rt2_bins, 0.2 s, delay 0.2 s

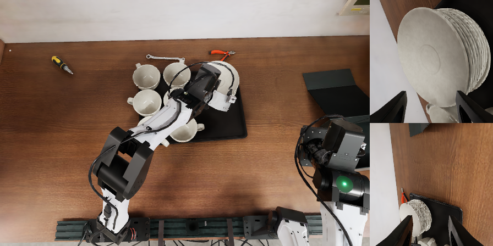R 243 -306 242, 65 -15 -74, -75 2 -66, 36. L 460 -61 131, 62 -33 -72, -63 35 -70, 52. Camera 31 24 920, 35 1 -94, -2 -100 -1

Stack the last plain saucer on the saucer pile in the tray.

0 128 128 128 128 128 128 159 118 135 136 128 129 128 112
